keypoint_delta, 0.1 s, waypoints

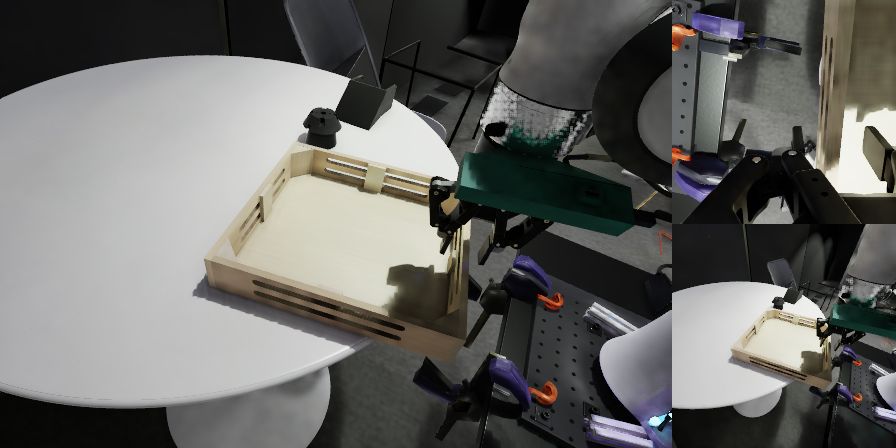R 201 329 319, 0 100 1, -96 -1 27, 46. Camera 375, 7 68 73, 99 -10 0

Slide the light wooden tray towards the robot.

R500481500540499489464500510
